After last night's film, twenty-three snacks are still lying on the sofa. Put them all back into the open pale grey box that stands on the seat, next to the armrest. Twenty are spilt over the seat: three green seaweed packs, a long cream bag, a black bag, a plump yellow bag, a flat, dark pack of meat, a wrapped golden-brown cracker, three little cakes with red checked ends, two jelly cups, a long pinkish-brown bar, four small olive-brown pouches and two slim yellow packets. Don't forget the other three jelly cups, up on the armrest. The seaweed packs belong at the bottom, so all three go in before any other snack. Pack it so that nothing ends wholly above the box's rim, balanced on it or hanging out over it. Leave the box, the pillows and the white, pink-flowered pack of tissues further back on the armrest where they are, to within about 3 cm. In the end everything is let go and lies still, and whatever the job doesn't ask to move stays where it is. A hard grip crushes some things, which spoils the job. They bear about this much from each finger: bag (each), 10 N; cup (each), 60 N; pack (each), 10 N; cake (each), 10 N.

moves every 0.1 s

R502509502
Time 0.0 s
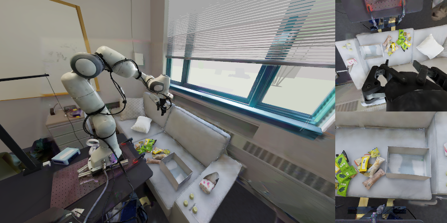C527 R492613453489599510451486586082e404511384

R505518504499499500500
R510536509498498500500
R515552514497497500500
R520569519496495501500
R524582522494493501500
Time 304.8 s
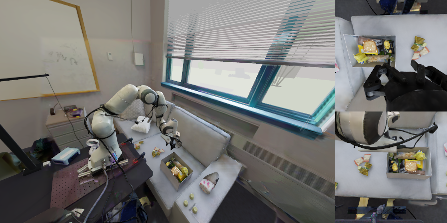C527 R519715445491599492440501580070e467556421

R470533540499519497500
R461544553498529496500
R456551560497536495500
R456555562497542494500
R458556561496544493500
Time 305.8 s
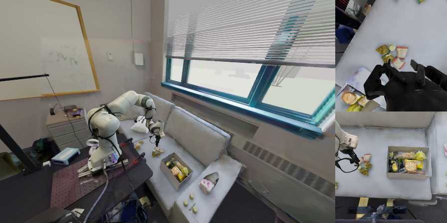C527 R485747486491599494519508598069e449583453

R494560518499511495500
R503549509500506496500
R507540505500504496500
R507526504500503497500
R506516504500503497500
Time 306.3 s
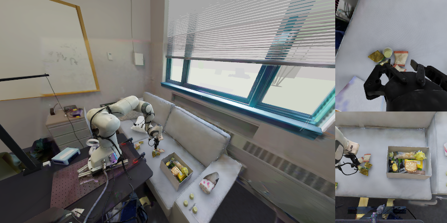C527 R483761488492600494524508597069e446597455

R505509504500503498500
R504505503500503498500
R503504502500502498500
R502505500
R501505499
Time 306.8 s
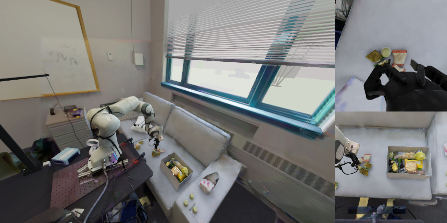C527 R484762489493600494526507596069e446599455

R500504499
R500502500
hold
hold
hold
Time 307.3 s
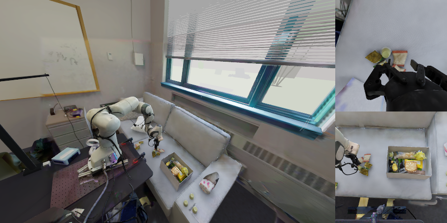C527 R484763489494600494527507596069e446600456

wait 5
R501502500
R503504501
R504507502
R504507502
R503509501
R501511500
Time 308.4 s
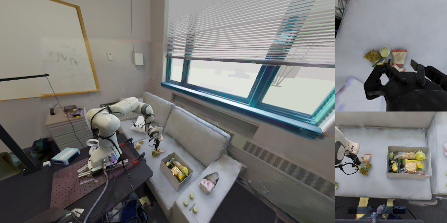C527 R485764489495600494527507596069e445602455

R500512500
R500513500
R500513500
R500511500
R501510500
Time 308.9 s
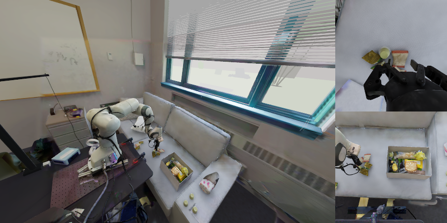C527 R485768489495600494526507596069e445605455

R501510500
R501511500
R500511500
R500511500
R500511500
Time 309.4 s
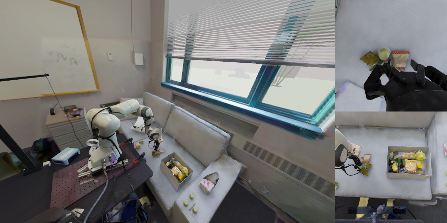C527 R485771489496600494526507596069e445608455

R500510500
R501507500
R501505500
R501503500
R500503500
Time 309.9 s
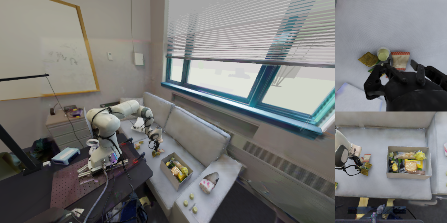C527 R485772489496600495526506596069e445610454

R500502499
R500502499
R500502499
hold
hold
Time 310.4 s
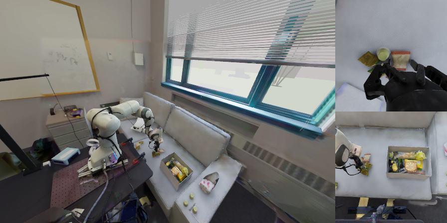C527 R485773489495600494527507596069e445610454

hold
hold
hold
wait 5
R499499500500500500488
R499499500500500500488
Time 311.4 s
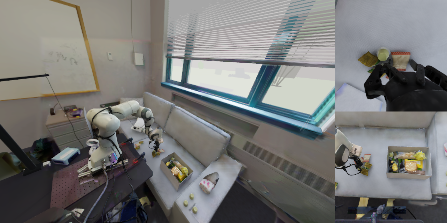C527 R485773489494600494526507596062e445611454

R500499500500500500490
hold
hold
hold
R500499500500500500505
R500498500500500500505
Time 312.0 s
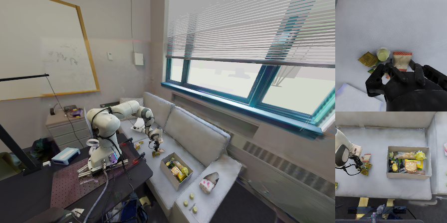C527 R485773489494600494526507596058e445611454

R500498500500500500496
R500498500500500500494
hold
hold
hold
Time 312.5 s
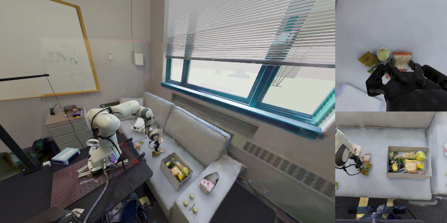C527 R485773489494600494526507596056e445610454

hold
R500499499500500500505
R500499499500500500505
R500499499500500500496
R500499499500500500494
hold
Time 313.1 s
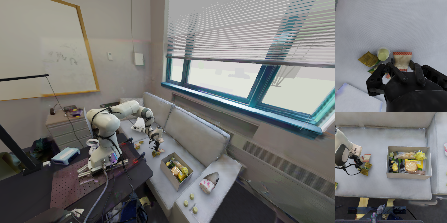C527 R485773489494600494526507596054e445610454

hold
hold
hold
R499500499500500500508
R499500499500500500508
R500500499500500500496
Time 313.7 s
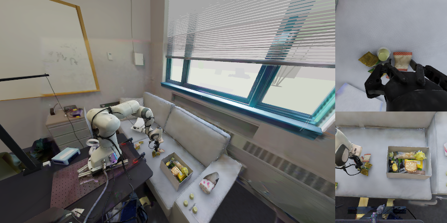C527 R485773489494600494527507596062e445610454

R500500500500500500491
R500499501501500500494
hold
hold
hold
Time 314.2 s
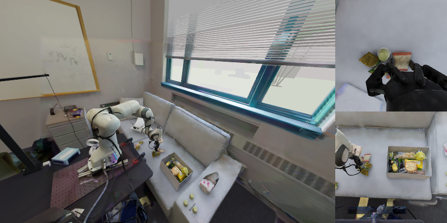C527 R485772489494600494527507596055e446610454

R501500501500500500508
R501500501500500500508
R501500501500500500496
R501500501500500500491
R500500500500500500494
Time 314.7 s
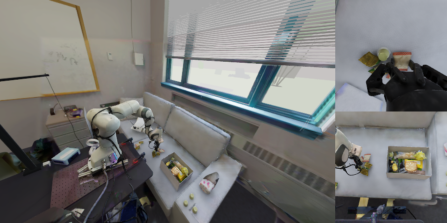C527 R485772489494600494527507596054e446610454

hold
hold
hold
R500501500500500500508
R500501500500500500508
R500501500500500500496
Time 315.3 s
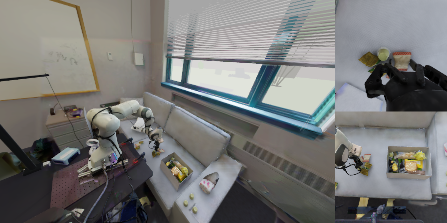C527 R485772489494600494527507596062e446610454

R500501500500500500491
R500501500500500500494
hold
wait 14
R500501500500499500508
R500502500500499500508
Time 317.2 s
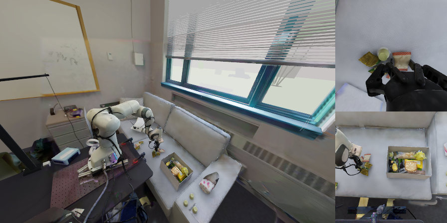C527 R485772489494600494527507596059e446610454

R500501500500499500496
R500500501500500500491
R501499501500500500494
hold
hold
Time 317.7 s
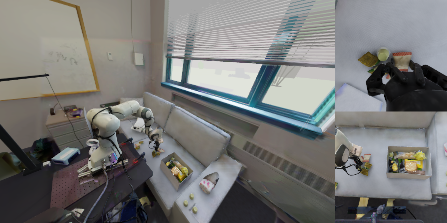C527 R485773489494600494527507596054e446610454

hold
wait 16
R500499499500500500508
R500498499500500500508
R500499499500500500496
R500499499500500500491
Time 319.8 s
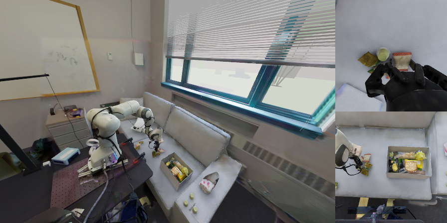C527 R485773489494600494527507596056e446610454

R500499500500500500494
hold
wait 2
R499500500500500500508
R499500500500500500508
R499500500500500500496
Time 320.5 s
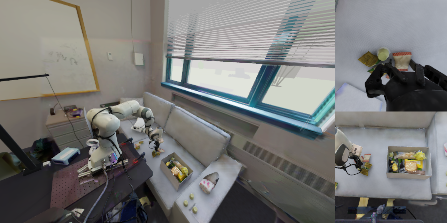C527 R485773489494600494527507596060e446610454

R499500500500500500491
R499500500500500500494
hold
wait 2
R499500500500500500508
R500500500500500500508
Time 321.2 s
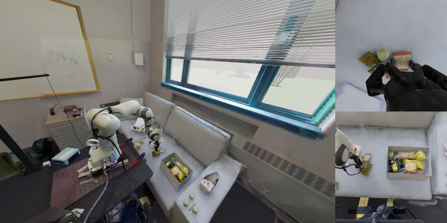C527 R485772489494600494526507596058e446610454

R500500500500500500496
R500501499500500500491
R500501499500500500494
hold
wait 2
R500501500500500500508
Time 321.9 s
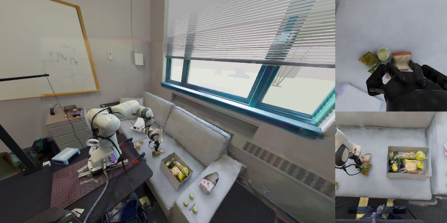C527 R485772489494600494526507596054e446610454

R500501500500500500508
R500501500500500500496
R500501500500500500491
R500501500500500500494
hold
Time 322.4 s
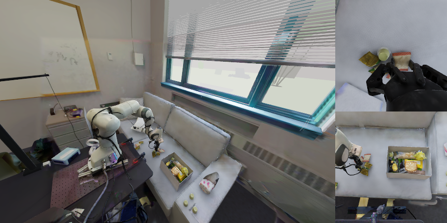C527 R485772489494600494526507596052e446609454

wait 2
R501494501
R501487501
R501474501
R501461501
R501444500500500499500
R501431499500499498500
R505418491500498497500
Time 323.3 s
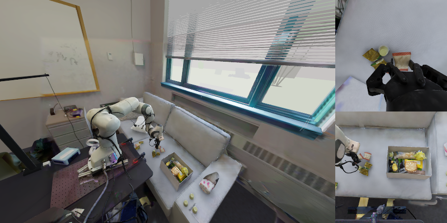C527 R487761491495600495526506596053e446599455

R509409483500498497500
R520411467500497496500
R529415454500497496500
R539433440500497495500
R546449432500497495500
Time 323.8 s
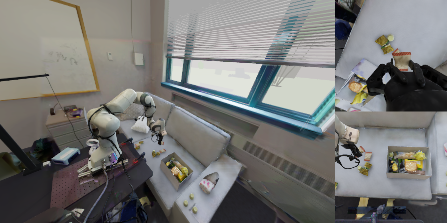C527 R498736481501600496523504597053e449576451

R551467428500496495500
R554480428500496494500
R555487431501495494500
R556491434501494493500
R556492437501494494500
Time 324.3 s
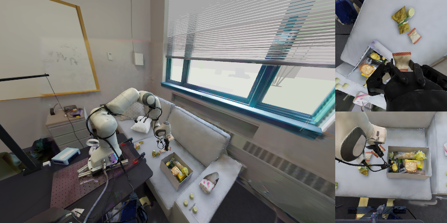C527 R520731453509599495519503598053e461570439

R556493440501495494500
R555494445502495495500
R555496449502496495500
R551506457502496496500
R547517463502496496500
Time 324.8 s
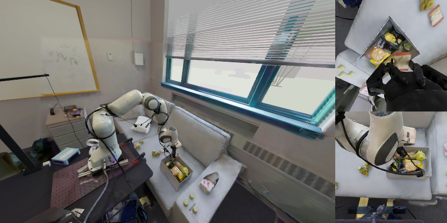C527 R538729430514599496515502599053e472572424

R534533477502497497500
R524545489501498497500
R516549499501498497500
R512548505501498497500
R511541507501498497500
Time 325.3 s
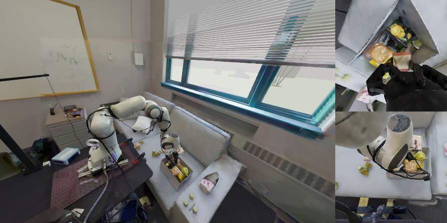C527 R543742424515599496514502599053e477584419

R512534505501499497500
R512524504501499497500
R512517504
R512510503
R511505503
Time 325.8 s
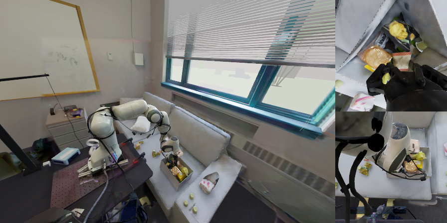C527 R543752425515599496512502599053e478594419

R510501502
R509500501
R508499501
R506500501
R503500501
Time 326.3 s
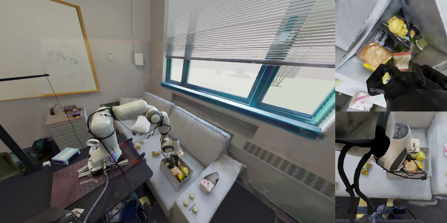C527 R546752425517599497512501599053e478595419

hold
hold
R500500501500501500508
R500500501500501500508
R500492500500501500506
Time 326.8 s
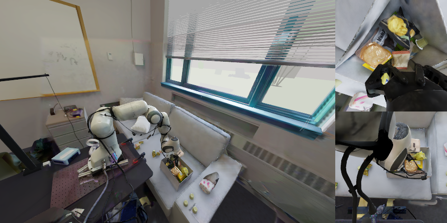C527 R546752425517598498513500599061e478595419

R499485500
R499471500
R497457501
R494442510498495504522
R490432520497490508522
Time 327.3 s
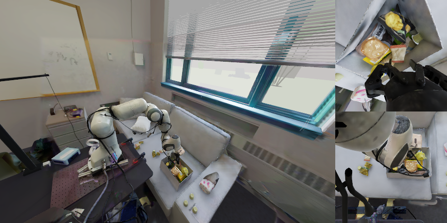C527 R549744428519598499511499599067e477588419

R484431538494480514520
R481433551492472518511
R481440553492469519500
R483448551493469519500
R487460542495474516500
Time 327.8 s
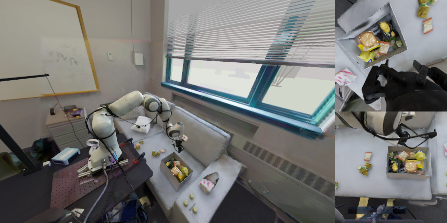C527 R547723449501600496480504598082e473573424

R490469535496479513500
R492479524498485509500
R492485517498489507500
R492490509498493506500
R493493504498495505500
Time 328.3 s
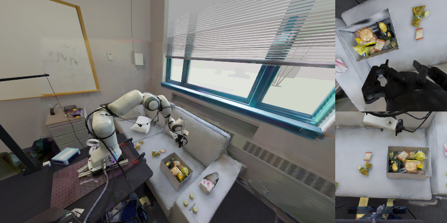C527 R546716457494600494466504594082e471571425

R493495502499496504500
R493496501499497503500
R493497501499497503500
R493497501499497503500
R494497501499498502500
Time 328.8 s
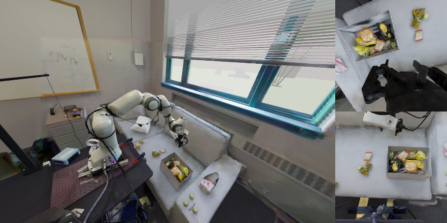C527 R545716457493600493464504593082e471571425

R496497501
R497497500
R499497499
R500497498
R500497498
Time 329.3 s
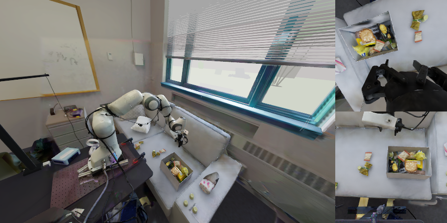C527 R545716458492599493463504593082e471571426

R500498499
hold
R498500500
R498500500
R498500499
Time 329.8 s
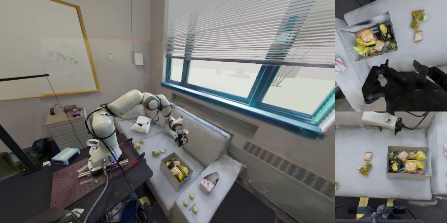C527 R545715458492599493464504593082e471571426

R498501499
R498500499
R499500499
hold
hold
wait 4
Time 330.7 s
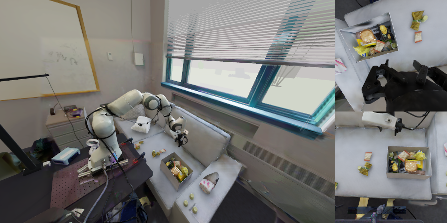C527 R544715458492599493464504593082e471570426

R495506504501499500487
R489511508501499500487
R477521516501497500489
R467531523501496499500
R456542532502494499500
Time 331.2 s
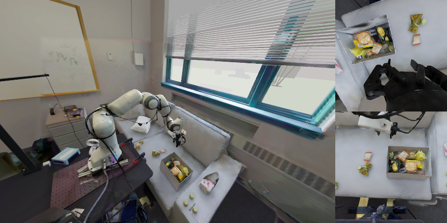C527 R537719461491599492460504592069e469571429

R448552537502494499500
R444558540503493498500
R443560540503493498500
R445561539502494498500
R447560538502495498500
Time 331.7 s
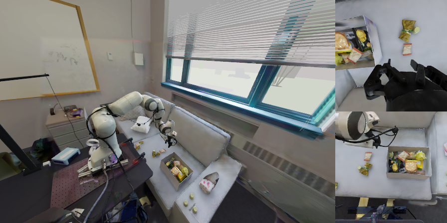C527 R515738474492599493449502586069e464580438

R457560533502496498500
R466561529502498498500
R480559522
R491556517503502498500
R499547513503503499500
